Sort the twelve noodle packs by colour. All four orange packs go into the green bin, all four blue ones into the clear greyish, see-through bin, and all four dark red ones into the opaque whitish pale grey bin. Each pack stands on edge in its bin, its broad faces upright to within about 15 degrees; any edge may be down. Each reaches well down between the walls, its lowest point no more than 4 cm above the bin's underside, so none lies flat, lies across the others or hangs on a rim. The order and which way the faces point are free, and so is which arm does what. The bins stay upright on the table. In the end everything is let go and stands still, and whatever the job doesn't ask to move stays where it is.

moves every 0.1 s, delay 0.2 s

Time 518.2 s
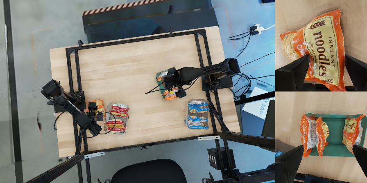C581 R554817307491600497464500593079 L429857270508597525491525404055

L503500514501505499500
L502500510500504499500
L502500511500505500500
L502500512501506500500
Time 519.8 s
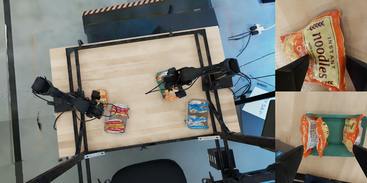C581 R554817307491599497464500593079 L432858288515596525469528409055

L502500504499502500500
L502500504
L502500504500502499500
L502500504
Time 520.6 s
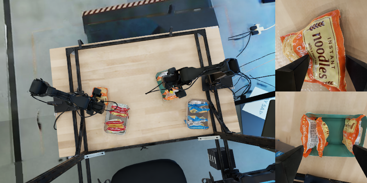C581 R554817307491599497464500593079 L434858292516596524465528411055

L502500503500501500500
L502500504
L502500504500502500500
L502500503
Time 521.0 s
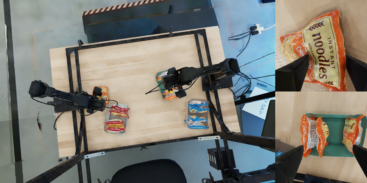C581 R554817307491599497464500593079 L434858293516596523464528411055

L502500501
hold
hold
hold
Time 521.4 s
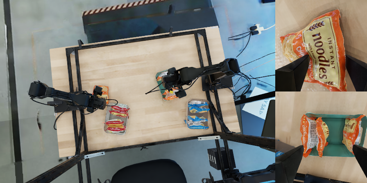C581 R554817307491599497464500593079 L435858295517596523462528412055

hold
L502500505500502501500
L505500511501503501500
L505500511501504501500
L505500511501504501500
L505501512501504502500
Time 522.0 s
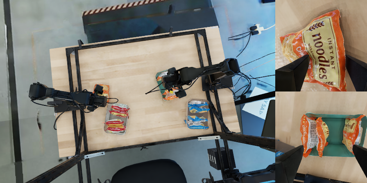C581 R554817307491599497464500593079 L436858297516596523460528413056

L506500513501504502500
L505500512500503502500
L505500511500504502500
L506501512501505502500
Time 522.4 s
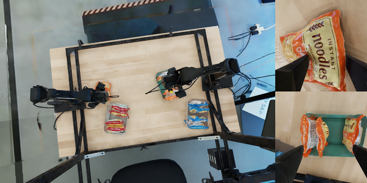C581 R554817307491599497464500593079 L438858302515596523455528415056

L507500513501505502500
L507500513501505502500
L504501508501503501500
L505501509501504501500
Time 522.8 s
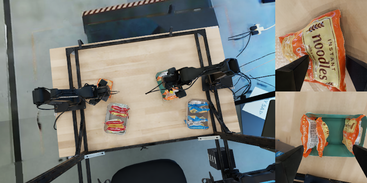C581 R554817307491599497464500593079 L440858307514596523449527418056

L506501511500505501500
L507500513500506501500
L508501512500506501500
L505500508501503501500
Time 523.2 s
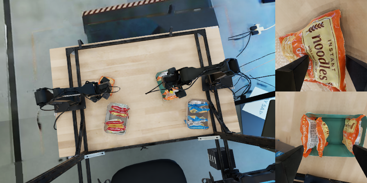C581 R554817307491599497464500593079 L443858311515596523444527422056

L505501508500503501500
L507501509499504500500
L509501512500505500500
L508501511500506501500
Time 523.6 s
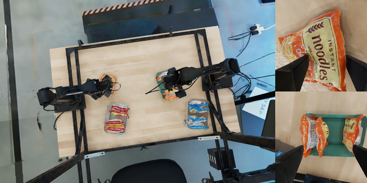C581 R554817307491599497464500593079 L445858315515596522440527425056

L505501507500504501500
L506500508500503500500
L507502509500503500500
L509502511500504500500
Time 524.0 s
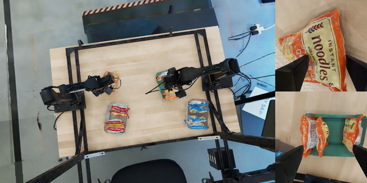C581 R554817307491599497464500593079 L448858319516596521435526429056

L509501511499505501500
L506501507499503501500
L506501507500503500500
L508501508
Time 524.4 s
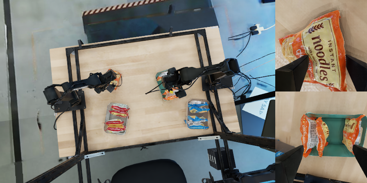C581 R554817307491599497464500593079 L452858323518596520432526432056

L509502510499503500500
L509502510499503501500
L506502506
L507502506500502501500
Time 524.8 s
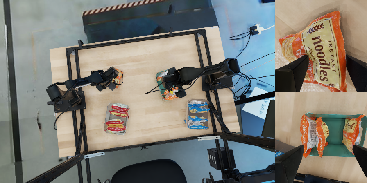C581 R554817307491599497464500593079 L455858326519596519430527434057

L508502508500503500500
L509502510499503500500
L510502510499503501500
L506501507
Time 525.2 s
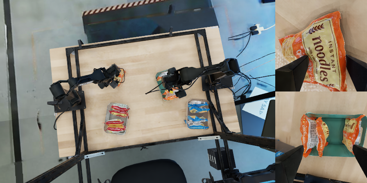C581 R554817307491599497464500593079 L459858330520596518427527437057

L506502506500503501500
L508502507500504500500
L511502509500504500500
L511503509499503501500
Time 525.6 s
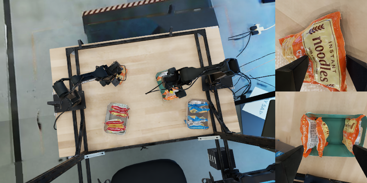C581 R554817307491599497464500593079 L462858333520596517425526439057

L507502506
L506502505499503501500
L508503507500504501500
L510503509500504501500
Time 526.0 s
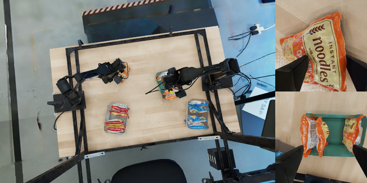C581 R554817307491599497464500593079 L466858336521596516423526442057

L510502509499503500500
L506502505
L506503505500503501500
L509503507500504501500
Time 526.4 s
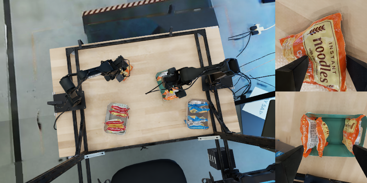C581 R554817307491599497464500593079 L470858340522596515420527446057

L510503508500504501500
L511503508499504501500
L507503505
L507503505499502501500
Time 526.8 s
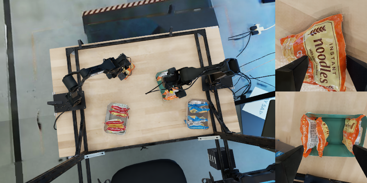C581 R554817307491599497464500593079 L474858343523596514418527450057

L509503506500502501500
L511503507500503501500
L511504507500503501500
L507504505
